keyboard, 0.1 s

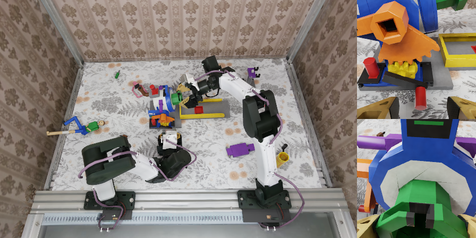R -16 810 561, -89 42 -16, -17 2 99, 63. L -63 877 412, -3 25 97, 100 1 3, 42. Camera 948, -3 87 49, 100 3 0

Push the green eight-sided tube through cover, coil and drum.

R> a1 w1 x41 L> x1
